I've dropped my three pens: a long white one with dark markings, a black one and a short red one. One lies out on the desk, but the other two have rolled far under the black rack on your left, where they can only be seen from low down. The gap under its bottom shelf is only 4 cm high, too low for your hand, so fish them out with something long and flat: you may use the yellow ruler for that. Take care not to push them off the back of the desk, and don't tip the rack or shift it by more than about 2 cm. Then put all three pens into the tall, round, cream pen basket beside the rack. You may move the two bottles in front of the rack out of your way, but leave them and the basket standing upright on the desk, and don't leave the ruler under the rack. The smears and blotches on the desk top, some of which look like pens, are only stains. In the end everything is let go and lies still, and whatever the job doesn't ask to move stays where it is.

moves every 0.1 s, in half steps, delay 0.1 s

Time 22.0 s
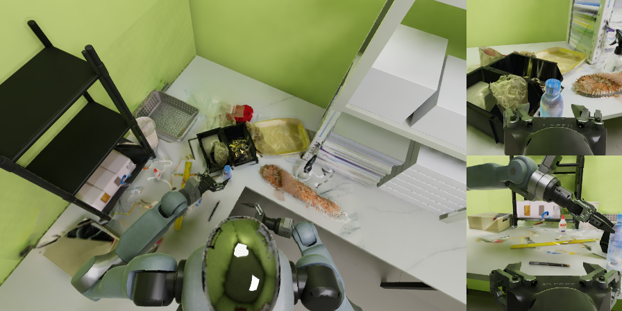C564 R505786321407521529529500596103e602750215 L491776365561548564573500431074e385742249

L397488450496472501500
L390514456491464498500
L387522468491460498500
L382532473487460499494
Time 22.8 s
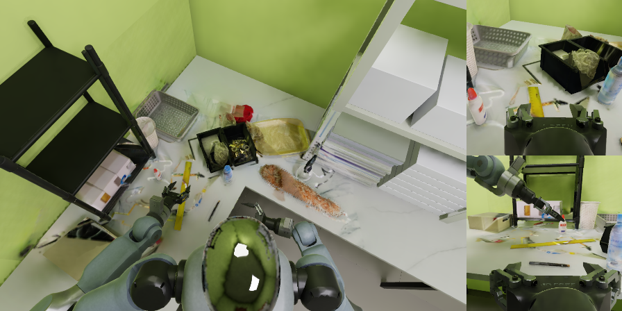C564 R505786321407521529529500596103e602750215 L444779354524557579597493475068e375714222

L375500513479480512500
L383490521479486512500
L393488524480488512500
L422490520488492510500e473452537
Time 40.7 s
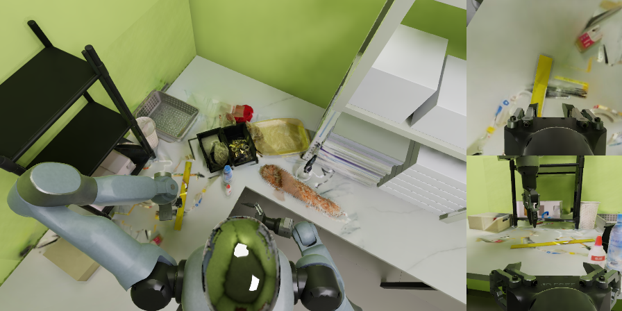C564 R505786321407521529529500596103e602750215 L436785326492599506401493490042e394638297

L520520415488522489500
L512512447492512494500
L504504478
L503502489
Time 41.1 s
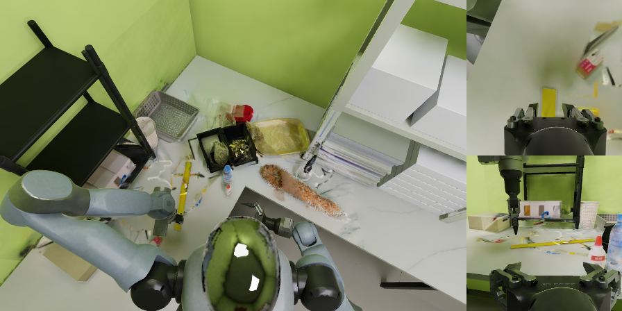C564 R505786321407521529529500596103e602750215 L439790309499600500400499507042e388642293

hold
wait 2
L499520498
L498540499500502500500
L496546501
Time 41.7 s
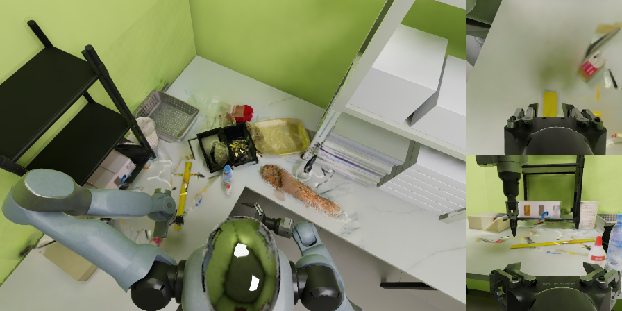C564 R505786321407521529529500596103e602750215 L439792308499600500400499507042e388644295

L498544501500502500500
L499532502
L498524501
L497516505
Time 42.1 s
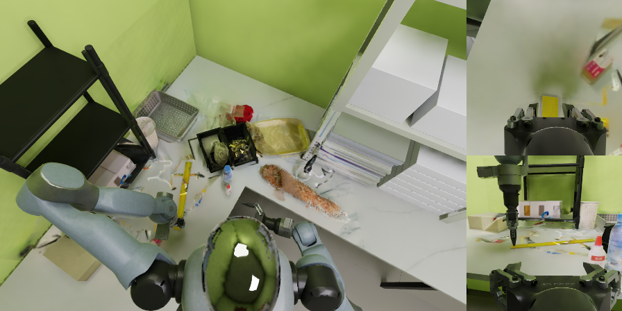C564 R505786321407521529529500596103e602750215 L439800308499600499400500509042e388650301

L499512502
L499508504
L499508502e494510500
L499504502500500500476
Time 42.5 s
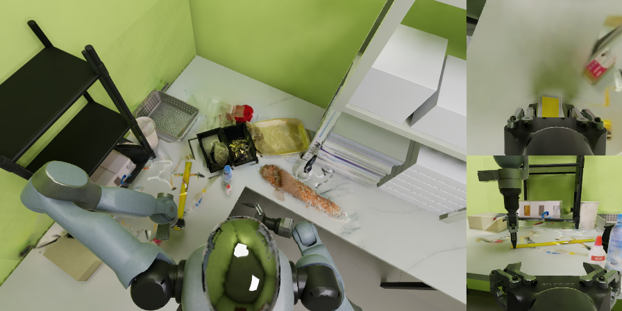C564 R505786321407521529529500596103e602750215 L439802308499600500400500509042e389652303

L498502501500500500476
L499500502500500500483
L499500502500500500490
L499500502500500500490
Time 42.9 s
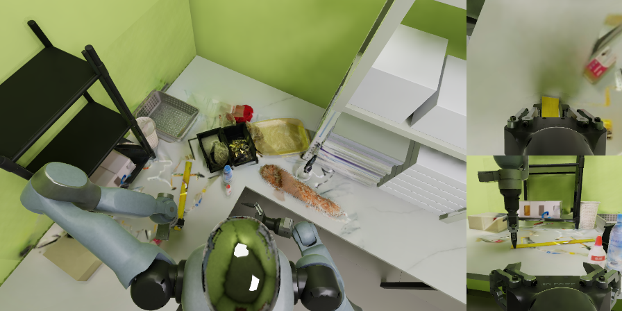C564 R505786321407521529529500596103e602750215 L439803308500600500400500509029e388653302

L498500501500500500490
L498496501
L499492502
L501494502
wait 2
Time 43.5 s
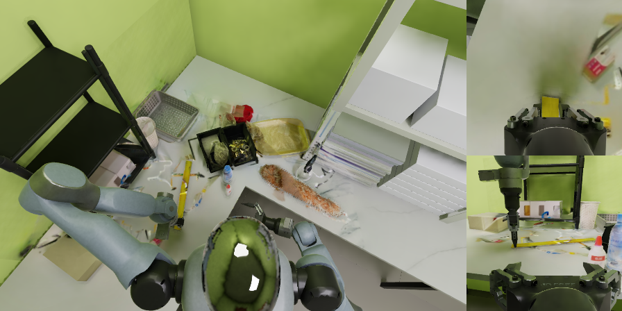C564 R505786321407521529529500596103e602750215 L439802308500600500400500509029e387652301

hold
L493490491500488500490
L488482487500478500490
L485482483500468500490
L482484482500460500490
L482488480500456500490
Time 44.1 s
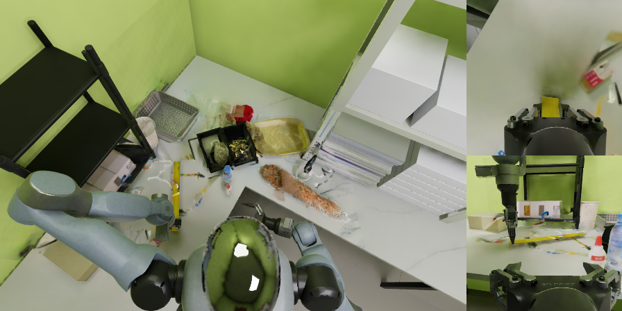C564 R505786321407521529529500596103e602750215 L436799305500600499401500490029e383652294

L482492482500456500490
L485494485500466500490
L489496491500476500490e479512462
L495498495500490500490e486510479
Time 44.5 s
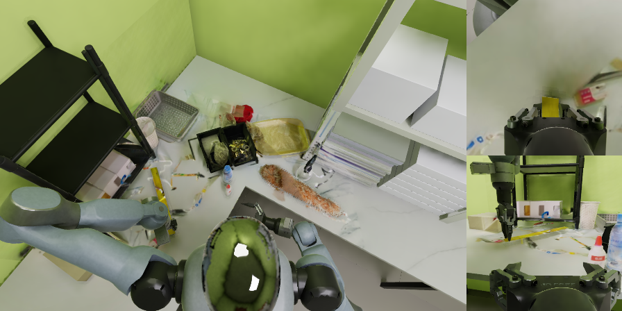C564 R505786321407521529529500596103e602750215 L433797302500600499407500463029e378653285

hold
hold
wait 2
L487500499500488500490
L477500500500478500490
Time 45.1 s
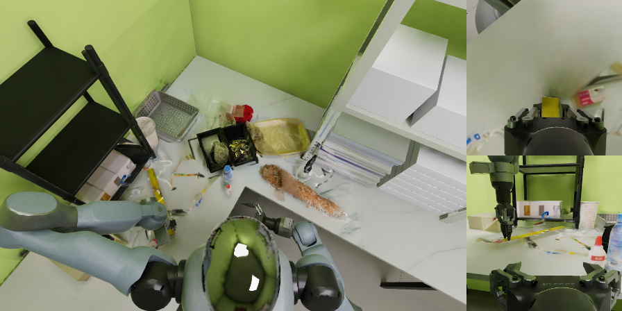C564 R505786321407521529529500596103e602750215 L433797301500600499408500460029e377654283

L463500502501468502490
L454500505502462501490
L448500506502460499490
L444500508500458500490
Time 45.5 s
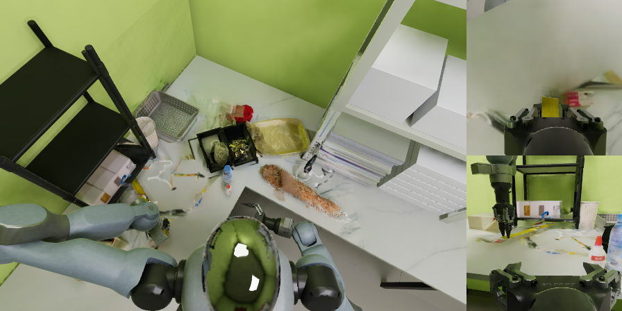C564 R505786321407521529529500596103e602750215 L426797300500600499421500439029e374652274

L430500516501460502490
L419500521502462501490
L410500527503468503490
L409500530501476502490
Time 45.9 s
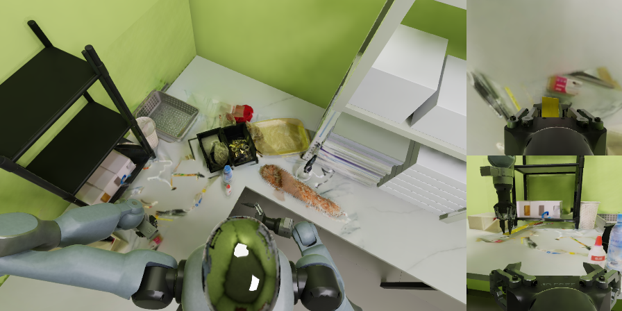C564 R505786321407521529529500596103e602750215 L415797302502600499439500421029e375648268

L428510526500486500490
L444518522501492502490
L466522514
L474522511500500500490
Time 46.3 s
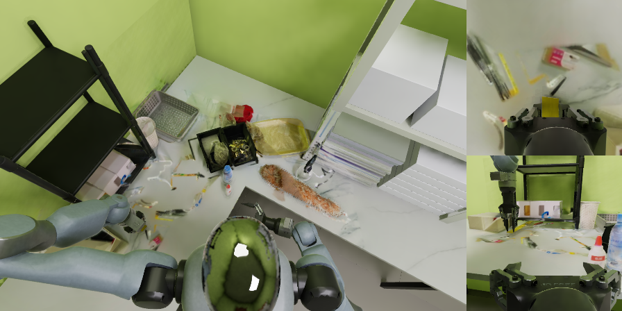C564 R505786321407521529529500596103e602750215 L400800306501600498449499414029e375647266

L486514508
L493504504
hold
hold
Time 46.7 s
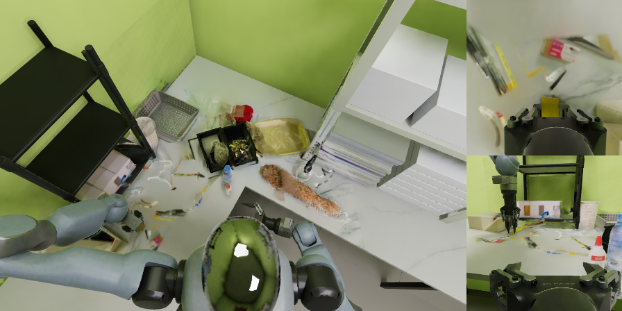C564 R505786321407521529529500596103e602750215 L398802307502600498449499414029e374650267

L485500506500510500490
L474500510499518498490
L460502513500524500490
L454502513500528500490
L461500509500530500490
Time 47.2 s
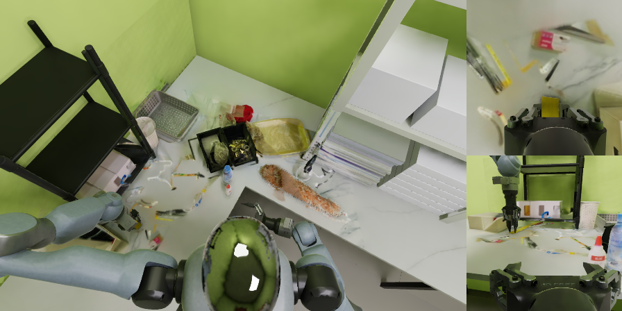C564 R505786321407521529529500596103e602750215 L393802309503600498436500423029e375649267

L466500505500530500490
L479500500498530501490
L482500497498530501490
L493500496500530500490
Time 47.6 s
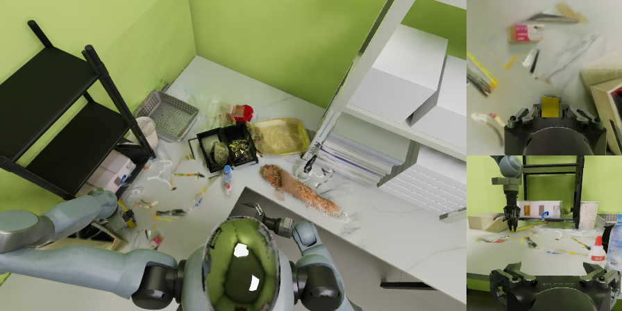C564 R505786321407521529529500596103e602750215 L388802309502600496421499438029e375648269

L492500492500530500490
L499500488498530499490
L501500487498530501490
L503500489500530500490
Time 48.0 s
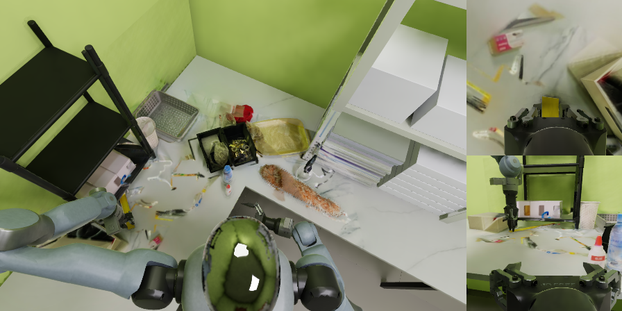C564 R505786321407521529529500596103e602750215 L386802308501600495408499461029e376647270

L504502484498530499490
L504500484498530499490
L506500486498530499490
L510500485498530499490
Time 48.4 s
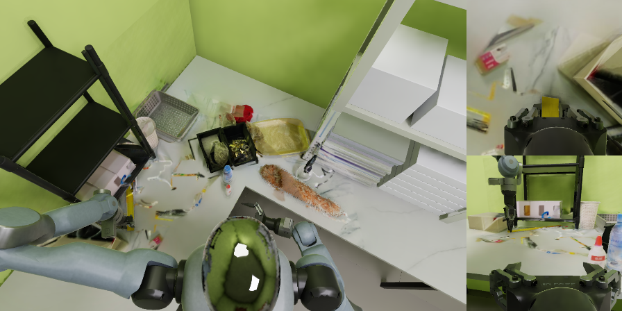C564 R505786321407521529529500596103e602750215 L386802306500600494401499484029e377646271

L514500484498532499490e515484523
L527500486498532499490e516486529
L539500491498532501490
L552502500499530498490
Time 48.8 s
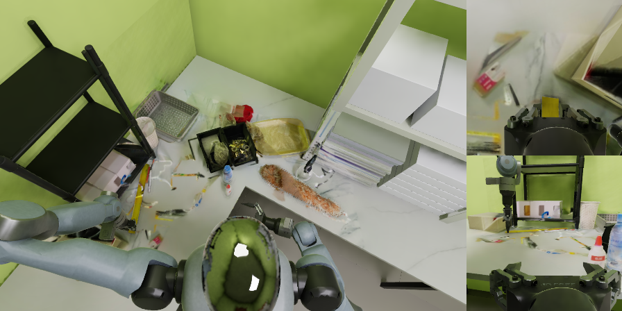C564 R505786321407521529529500596103e602750215 L389802303498600493400499507029e379644274

L557500509499530498490
L549500511498526501490e512500536
L542500509498522501490e516496541
L522502504500512500490
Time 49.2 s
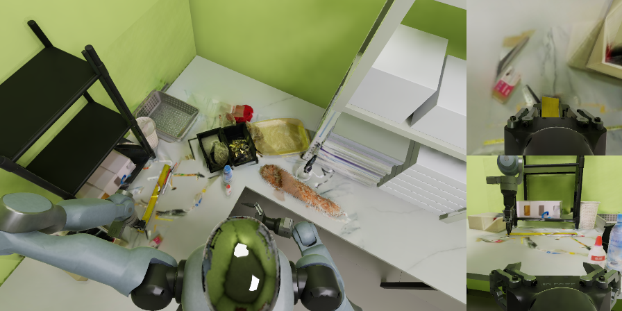C564 R505786321407521529529500596103e602750215 L398802305497600493403499525029e380644279

L508502500
hold
hold
hold
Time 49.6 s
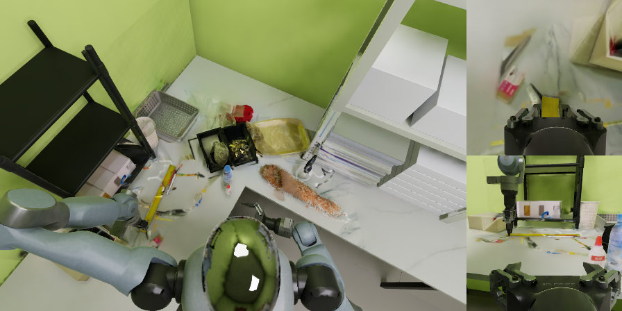C564 R505786321407521529529500596103e602750215 L401802306497600493405499530029e381644281

hold
L490500503
L479500506
L465500514
L457498516e512488513
L462500513e515488517
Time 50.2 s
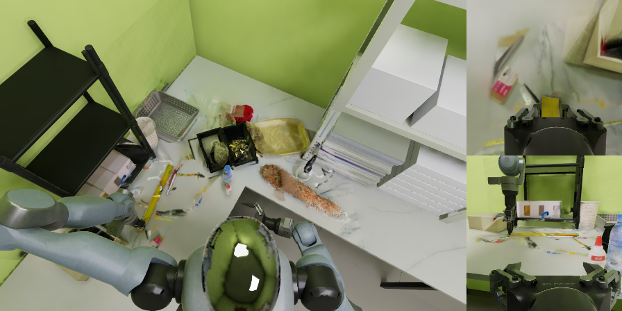C564 R505786321407521529529500596103e602750215 L397802307498600493405500531029e381644281

L471502508
L487502504500500500516
L493500504500500500516
L496500501500500500512
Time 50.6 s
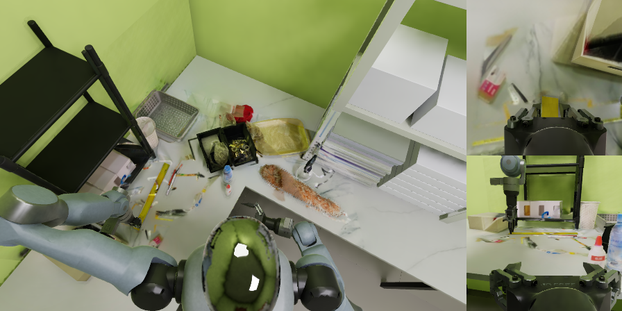C564 R505786321407521529529500596103e602750215 L393802308497600493405500531036e383643283

hold
hold
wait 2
L499480502
L501462502
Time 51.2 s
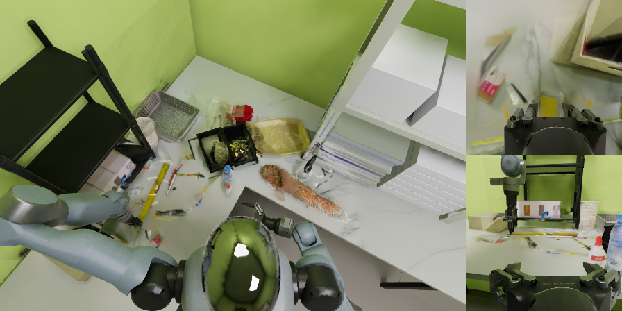C564 R505786321407521529529500596103e602750215 L392802308497600493405500531043e383642282

L514458513502484493500
L528462517504470486500
L532476531508460483496
L536488538509452479500e493500481
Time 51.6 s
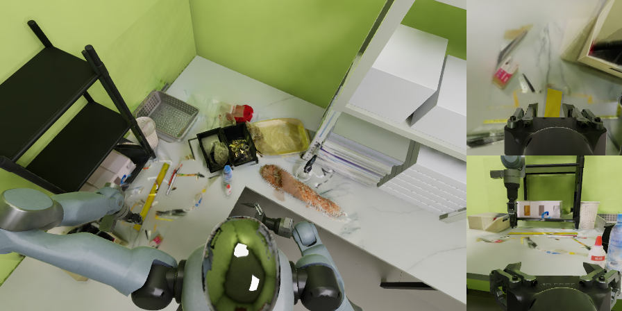C564 R505786321407521529529500596103e602750215 L396794311505600496401506516043e385637278

L536496538509450479494e487510485
L534498538507452481500
L533498534507450479495
L528498532504450478500
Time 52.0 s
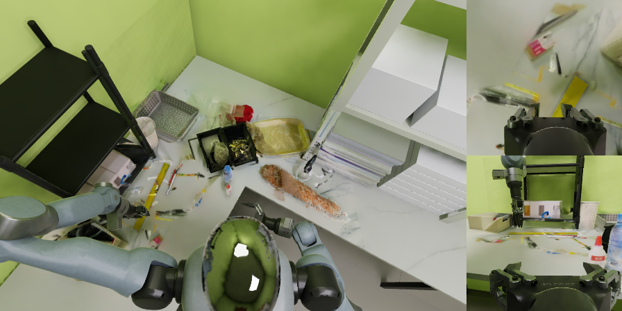C564 R505786321407521529529500596103e602750215 L405793318521598506405522479037e382639274

L522498527502450479500
L520498526501448481500
L518498520499450482500
L519498517496450480500
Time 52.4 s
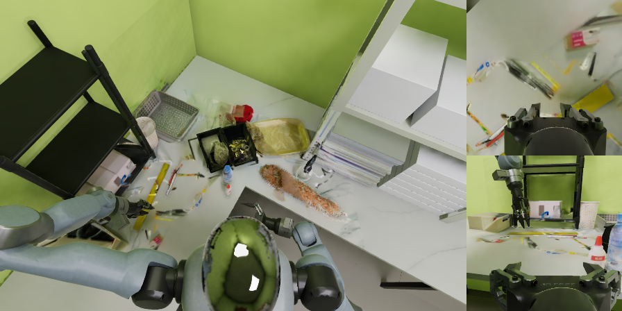C564 R505786321407521529529500596103e602750215 L410793324531593518424536446035e379642270

L519498515494450479500
L516498514496450478500
L514498513494450479500
L515498510494452479500
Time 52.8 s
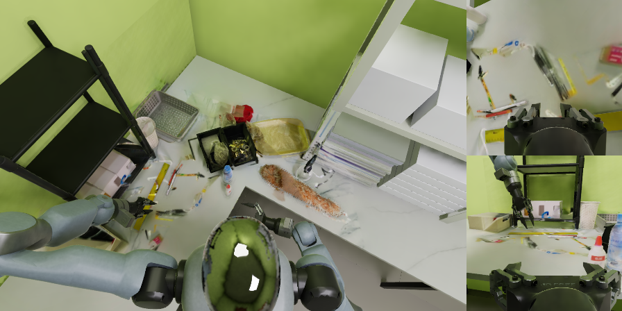C564 R505786321407521529529500596103e602750215 L414792328537589529457543421035e377645267

L514498513494452479500
L515498510492450477500
L513496509492450477500
L512498507492452477500
